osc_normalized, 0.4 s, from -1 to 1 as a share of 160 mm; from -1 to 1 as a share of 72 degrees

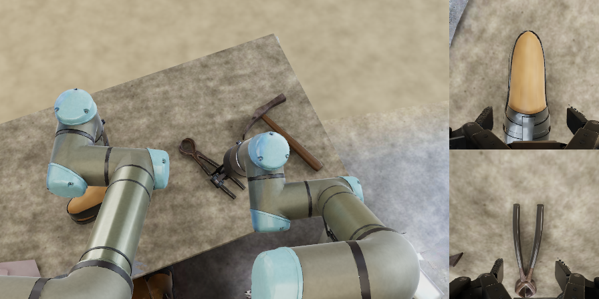R 505 22 75, 30 30 -91, -70 71 0, 66. L 482 302 114, 0 1 -100, 77 64 0, 88. Camera -120 42 1461, 44 -2 -90, -4 -100 0

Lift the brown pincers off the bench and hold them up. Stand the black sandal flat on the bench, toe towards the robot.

[0.099, 0.090, -0.271, 0.005, -0.003, -0.004, -0.50, 0.015, -0.010, -0.288, -0.009, -0.003, -0.008, -1.00]
